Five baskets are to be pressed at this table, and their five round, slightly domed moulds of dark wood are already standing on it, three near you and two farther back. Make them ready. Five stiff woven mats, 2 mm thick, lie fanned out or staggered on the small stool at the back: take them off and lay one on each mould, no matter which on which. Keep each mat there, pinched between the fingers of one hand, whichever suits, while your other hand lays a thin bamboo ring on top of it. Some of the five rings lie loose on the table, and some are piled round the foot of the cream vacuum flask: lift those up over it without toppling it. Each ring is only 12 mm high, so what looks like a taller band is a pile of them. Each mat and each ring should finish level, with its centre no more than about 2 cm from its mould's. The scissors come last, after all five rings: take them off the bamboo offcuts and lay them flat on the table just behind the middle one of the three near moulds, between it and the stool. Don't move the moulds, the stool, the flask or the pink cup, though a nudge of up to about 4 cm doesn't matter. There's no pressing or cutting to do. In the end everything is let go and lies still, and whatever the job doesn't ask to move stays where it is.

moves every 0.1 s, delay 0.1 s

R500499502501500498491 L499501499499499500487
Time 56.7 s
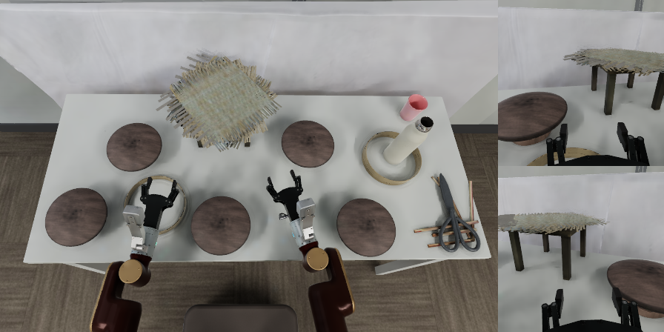C566 R533727342468500595595497532066e565715202 L446724335514506599599497486066e428712190

R500498504501499496491 L497501498499498500487
R499496510503498492486 L494503495497496500479
R498495515504497489491 L491505493496495501486
R497493520505496486486e519499524 L487505489494493501480
R497491523506496483491e520497528 L483507487492491501487
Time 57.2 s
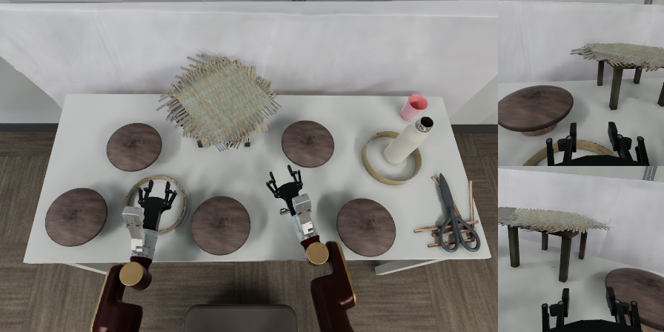C566 R532726346465500594593483534049e568715207 L443726332508511599600497492040e429711188

R497490524507495482487 L483507486492490500492
R497490524507495483492 L482507485492489500500
R498491523508495483495 L482507485492489500500
R497490523508495483500 L483507486492489499500
R498491522508496483500 L484507486491489499500e503498495
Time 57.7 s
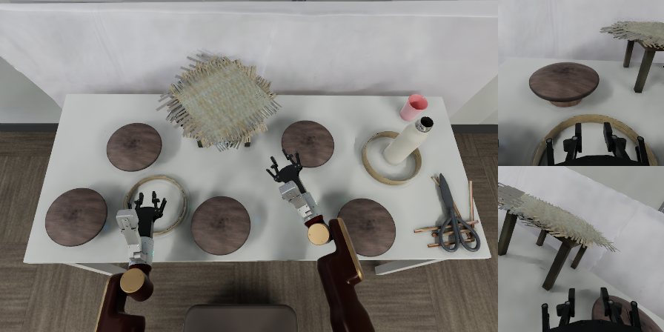C566 R531722358458500591579452537035e575713221 L434730325489526596599497512030e434710182

R498490522508495483500 L484506486491489499500e500499497
R498491521508495483500 L487505488492489499500
R499490521509495483500 L488505489492489498500
R499491520509495484500 L489504490493489497500e506503504
R499491520509495484500 L487503491493489497500e502503507
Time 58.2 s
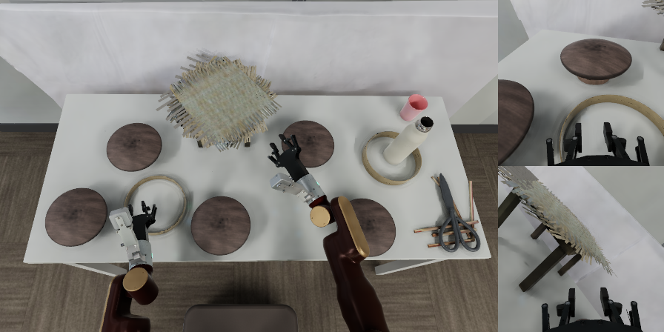C566 R529717368450500587557425533034e579708234 L426734318471542586594498533030e439710181

R499492519510495484500 L490503493493490498500
R499492518510495484500 L491502495494490498500
R499493516509496485500 L492502496494491497500e502505512
R499492514510496485500 L492501496495492497500e495505513
R499494513510495485500 L493499497496494499500
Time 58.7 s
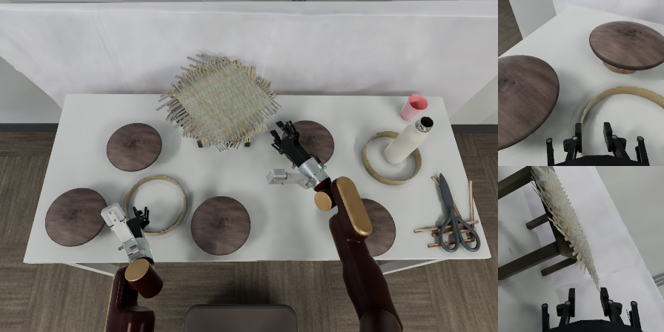C566 R528714376443499582531407521034e582702245 L420737314458554573587499550030e442712186

R500495512509496486500 L496501498496495498500
R500496508506497491500 L497500499498496498500
R499497506505497493500 L496500499499496499500e487502507
R500498507506497492500 L496501497498496499500e483502507
R500497507506498492500 L496500499497497500500
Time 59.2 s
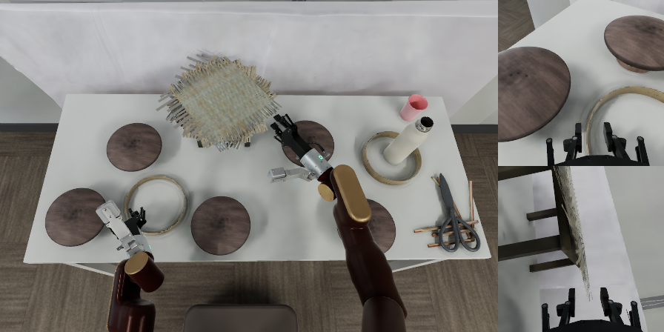C566 R528712380437500578512401509034e582697253 L418737312454559566582499557030e441713190

R500497507506498492500
R500497507506497492500 Le489500503
R500498505504498495500 Le488499501
R500498502
R498500500
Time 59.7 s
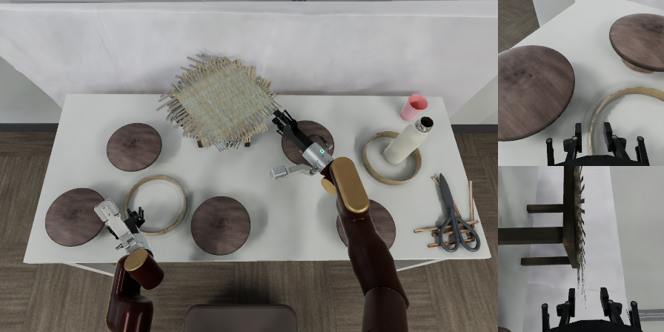C566 R528710383435500576500400500034e582693257 L417737312453560564581500559030e438713192

hold
hold
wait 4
R499501502 L500503500
R497501503 L500505500
R493500507 L500511500500501499500
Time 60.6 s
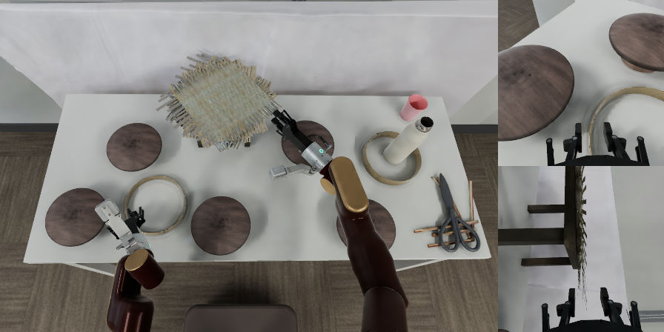C566 R527711384435500576500400500034e581693258 L417738312453560564581500559030e437713192

R490501510 L500516500e488498497
R489500511 L499518499e487498498
R490501510499500500500 L499517499
R495500506499500500466 L500510499500500500470
R498499502500499500466 L500504499500500500470
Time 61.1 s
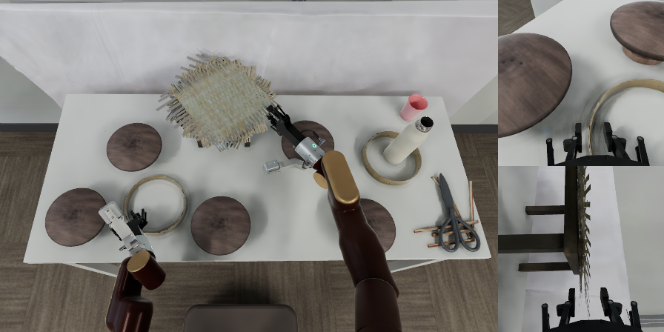C566 R523711388435500576500400500028e576690263 L417745313454560565581499559023e434713191

R501500500500499500479 L500501499500500500483
hold
hold
hold
R499498499 L500497500
R500496500 L500495500
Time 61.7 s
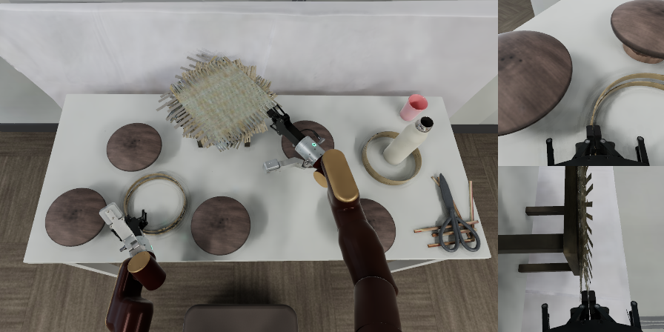C566 R523711388434501575500400501002e576690263 L417745312454560565581499559002e434713191

R501492500 L500489500
R503489501 L499484500
R502487501 L499482501
R502488500 L499483501
R502493500 L499489501
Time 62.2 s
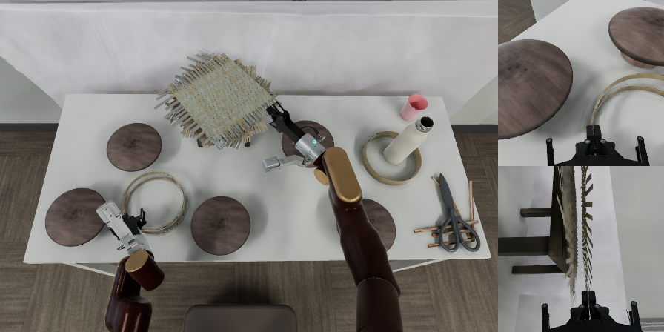C566 R522707388434501575500400501002e577690263 L417740312454561565581500558002e434713191

R503498500 L499495501
R503500501
R503500501
R503500501
R502499500
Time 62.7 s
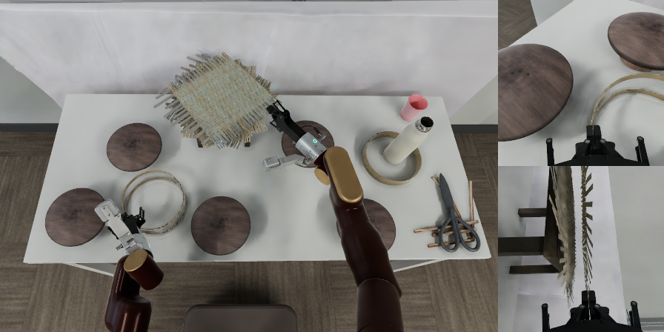C566 R522706388434501575500400501002e578690262 L417738312454560565581499559002e435713192

hold
hold
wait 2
R501500500 L498495496502500500498
R501499499 L497490493503499500498
R503498497 L492480492506497499498
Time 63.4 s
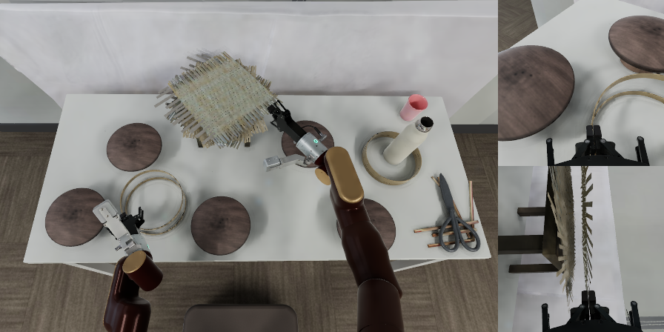C566 R523706388434500575500400501002e578690262 L417736312454559566581498559002e434713191

R504497495 L487471493509496498498
R504496494 L484469502508496497498
R503495494 L483471510506496496498
R503495495 L485475512505496497498
R499487495 L485477516504496496498
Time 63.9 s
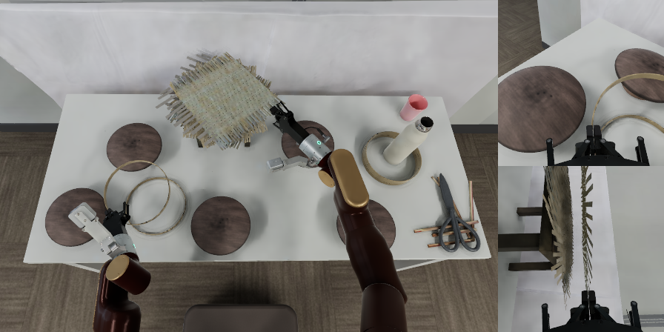C566 R525704386434500575500400501002e581691259 L410723312452554569576487563002e435713191

R494478494499499499499 L484478522504495495498
R485471494 L483478523504495496498
R481468494500498499499 L486481520503496496498e501505532
R482476494 L490486514502497497498e498502523
R480481493500499499499 L488485516502497498498
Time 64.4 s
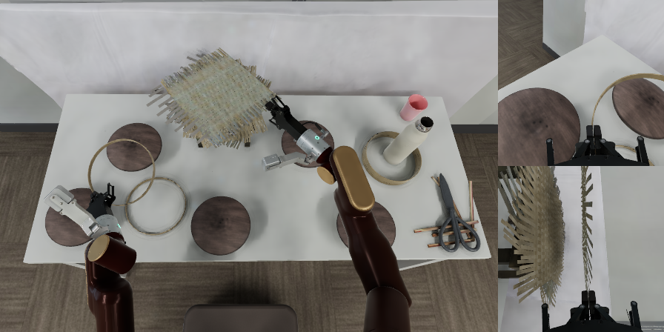C566 R520693383433503574498400503002e583692258 L403713321451554569570478568002e438716206

R473485491 L487484519502497496498
R465490488500498500499 L485480521503496495498
R463498486 L485480521503496496498
R464504485 L485480522503496496498
R463505485499498500499 L485481521503496496498
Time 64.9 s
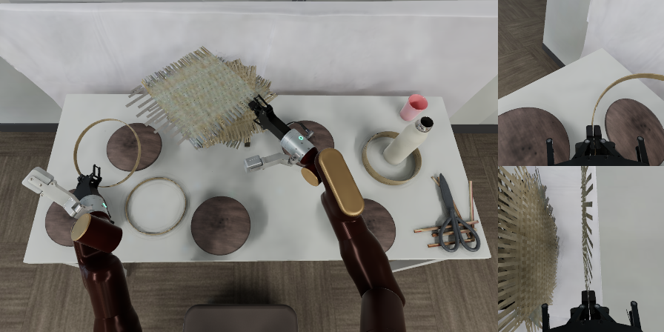C566 R507688378433504574497400503002e580694257 L396704330451554568564470571002e438716221

R464506485 L485480521503496495498
R464505485 L486481521503496495498
R464506485500498500499 L486480522503496496498
R463506485 L486481521503496496498
R464506485 L485481521503496496498e505485534
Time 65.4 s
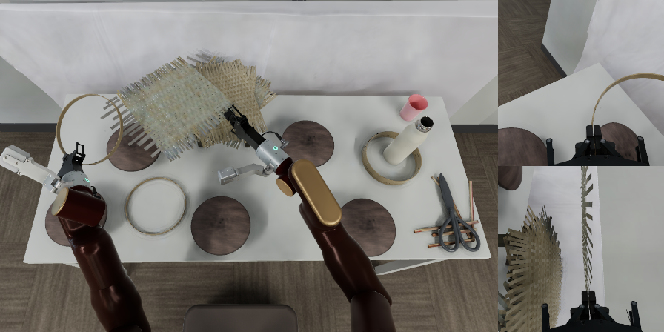C566 R490691372432505573497400504002e574698255 L389695341450555567557462573002e439711238

R463505484500498500499 L485481521502496495498e505484533
R464505485 L487481522503497495498
R465505486 L485480521503497496498
R464505485499498500499 L486482522502497496498
R464504484 L487484522501497496498e501479528
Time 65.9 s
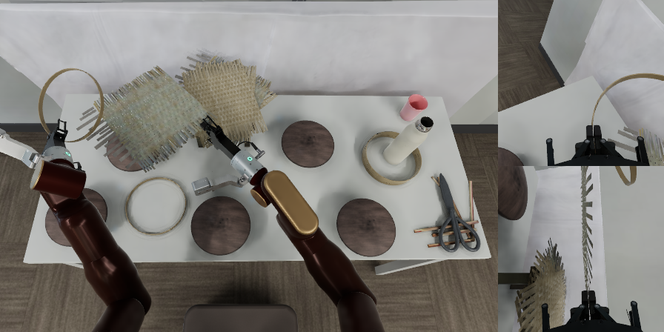C566 R474694365431505572497400504002e567700255 L382685351450555567549454574002e439704253

R464505485 L493495518499500499498e502485519
R464506485500498499499 L500505515497502501498
R465509486e488497505 L507519507493505504498
R467512488e489496506 L512525502492507506498
R471520492500498499499 L514530499491508506498
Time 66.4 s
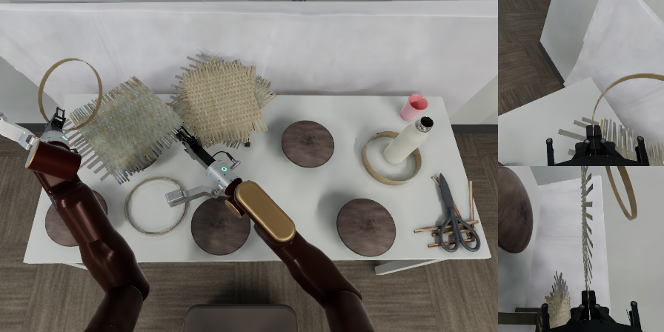C566 R458697358430506571497400505002e559701255 L381687358451558565552459575002e438699259

R475526495499498499499 L514529498492508506498
R486532501498499498499 L514528498492508506498
R491533503 L514529497492508506498
R497534507499500498499e495493509 L514529498492508506498
R498534507e495491510 L514530497492508507498
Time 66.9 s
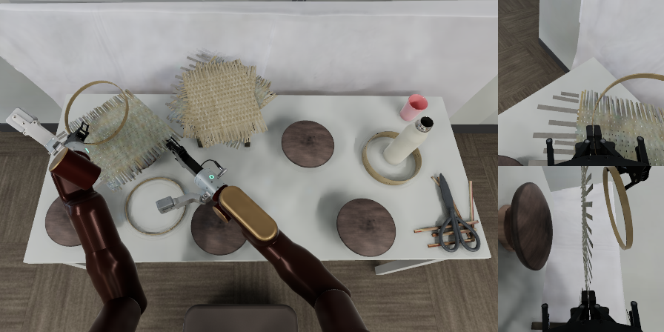C566 R450711358429508570496400507002e553700256 L388701357454563563565476572002e436704252

R501527508500499497499 L514529497492508507498
R501525507 L514530497492508506498
R503517508 L513528498493508505498
R505515508 L511527497493507505498
R505510508 L509523498494506504498
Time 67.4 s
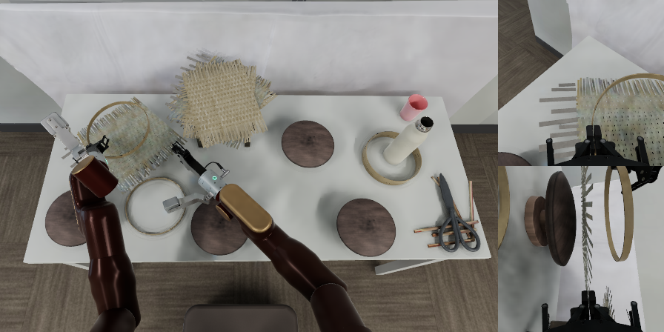C566 R452724362429510570493401507002e550697259 L395714356456566561576491564002e433707246

R505507506 L508521499496505503498
R502503503e502494507 L503513499498502502498
R502503503e502493507 L502512498498501502498
R503504504 L503511499498502501498
R503503503 L503510499e491500496
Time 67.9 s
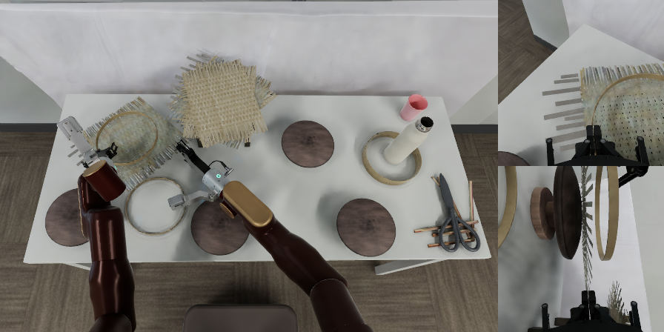C566 R454727365429510570494400508002e549695262 L397722355457568560580498560002e431709243

R500502501 L501509500e491500496
R499502500 L499509499
R499502499 L501509499
R499501499 L500508500
R499501499 L500509500
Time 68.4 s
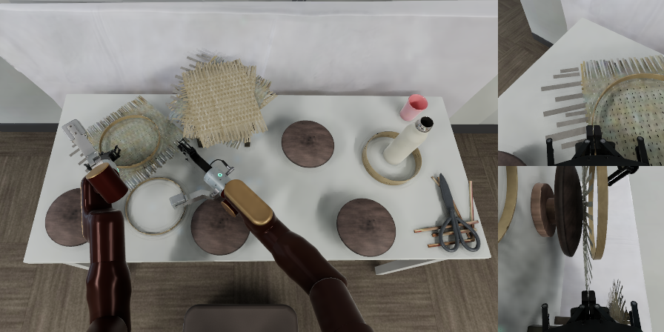C566 R454727366429510570493400507001e549694262 L398725355458568560581498559002e429709241

Re504496505 L500509500
Re504496504 L500506499
L500503499
hold
hold
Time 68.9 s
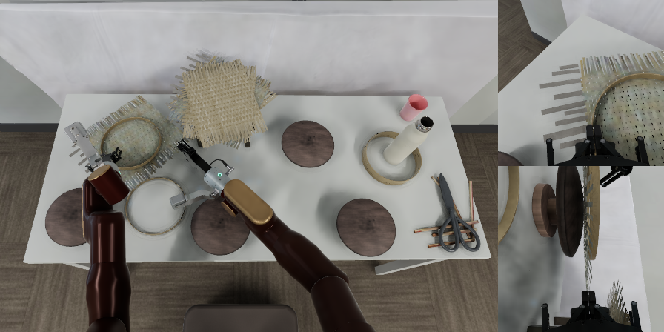C566 R454727366429510569493401507001e549693263 L398728355458569559581498559002e428709240

hold
hold
hold
hold
L500500500500500501514
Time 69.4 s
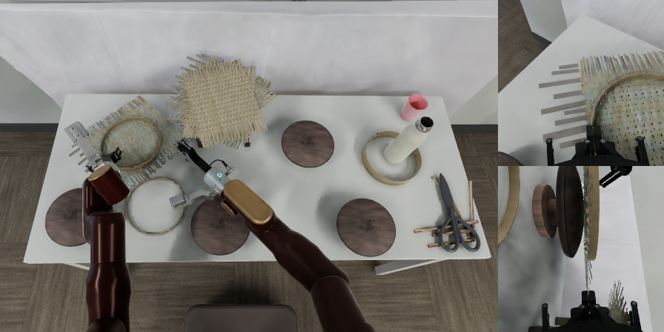C566 R454727366429510569493401507001e549693263 L398728355458569559581499559002e428709240

L500500500500500501510
R500500500 L500499500500500500515
R500500499 L500498500500500500508
L500493500500500500505
R500500498 L501489500
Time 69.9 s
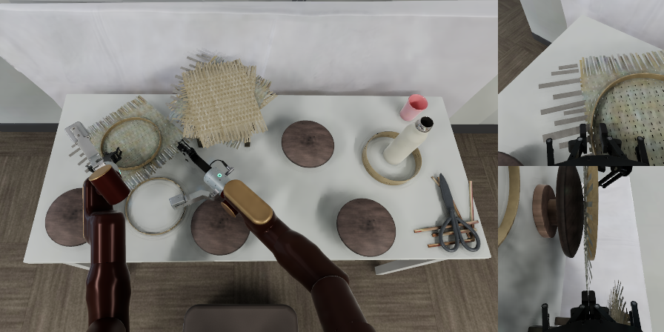C566 R454727365429510569493401507001e550693263 L398727355458568559581499559019e429709240

L502485497500500500505
R500500498 L504484494500500500505
R500501498499500500514e504497503 L507484489502500501507
R500501498499500500514e505497504 L511486484502500501505
R500499499501500499528 L513492480501500501505
